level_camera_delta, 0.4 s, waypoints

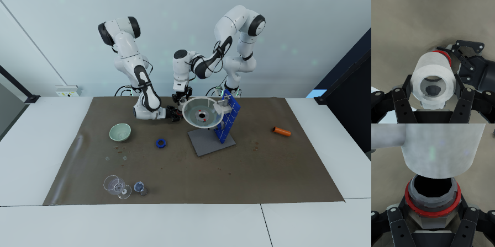R -17 862 717, 84 42 35, 38 1 -92, 67. L -6 737 715, 3 100 0, -84 3 -54, 67. Camera 878, 2 81 59, 100 -2 0

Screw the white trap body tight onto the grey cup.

R500500500500500500460 L487518501501500503460
